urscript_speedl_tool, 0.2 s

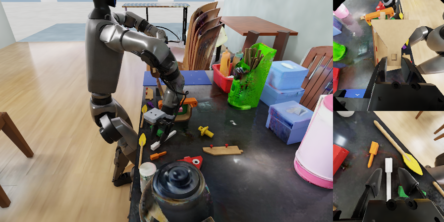R -33 491 578, -34 86 -38, -75 -1 66, 35. L -22 356 987, 5 66 -75, -99 11 3, 28. Camera 519, 0 54 84, 100 0 0

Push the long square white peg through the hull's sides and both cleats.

speedl(in_tool([-0.010, -0.002, 0.015, 0.02, -0.02, -0.02]), a=5) # right
rq_move(142) # right
speedl(in_tool([0.000, 0.000, 0.000, 0.00, 0.00, 0.00]), a=5) # left
rq_move(255) # left
